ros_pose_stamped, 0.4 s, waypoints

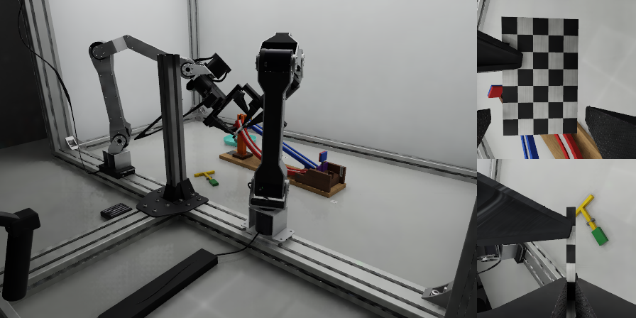R 220 -59 213, -25 65 -72, 34 -64 -69, 6. L 246 -18 201, 18 -73 -66, -39 56 -73, 75. Camera -594 -693 500, 72 59 -36, 63 -78 0
right_pose: {position: {x: 0.2203, y: -0.0590, z: 0.2130}, orientation: {x: -0.904, y: -0.210, z: 0.052, w: 0.370}}
right_gripper: {position: 0.0056}
left_pose: {position: {x: 0.2457, y: -0.0175, z: 0.2012}, orientation: {x: 0.218, y: -0.883, z: 0.415, w: 0.001}}
left_gripper: {position: 0.0754}

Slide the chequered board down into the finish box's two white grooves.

right_pose: {position: {x: 0.2815, y: -0.1184, z: 0.1944}, orientation: {x: -0.957, y: -0.137, z: -0.001, w: 0.254}}
right_gripper: {position: 0.0000}
left_pose: {position: {x: 0.2353, y: 0.0179, z: 0.2224}, orientation: {x: 0.245, y: -0.890, z: 0.384, w: 0.014}}
left_gripper: {position: 0.0756}
